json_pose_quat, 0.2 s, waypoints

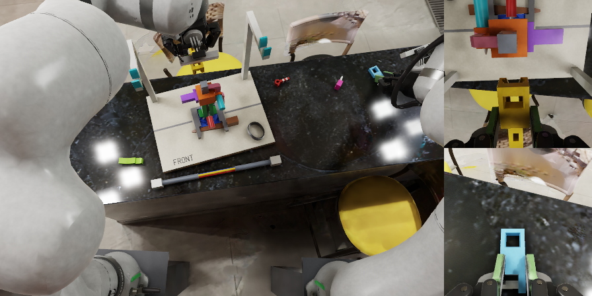R 644 -490 18, 63 31 -71, 44 -90 0, 21. L 552 101 241, 0 0 -100, -31 95 0, 30. Camera 75 5 917, 32 2 -95, 4 -100 -1
{"right": {"position": [0.644, -0.490, 0.018], "rotation": [0.087, -0.901, -0.208, -0.371], "gripper": 0.021}, "left": {"position": [0.552, 0.101, 0.241], "rotation": [0.001, -0.154, 0.988, 0.000], "gripper": 0.030}}

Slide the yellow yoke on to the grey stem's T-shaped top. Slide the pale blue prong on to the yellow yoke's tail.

{"right": {"gripper": 0.000}, "left": {"position": [0.542, 0.093, 0.236], "rotation": [0.001, -0.146, 0.989, -0.003], "gripper": 0.000}}
